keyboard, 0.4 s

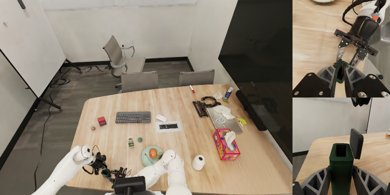R -316 1206 386, -93 21 31, 32 0 95, 32. L -316 1100 402, 39 92 -1, 14 -7 -99, 7. Camera 1248, -2 71 70, 100 3 0

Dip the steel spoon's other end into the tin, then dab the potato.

R> x10 L> d101 f11 w28 i3 e8 l11 z18
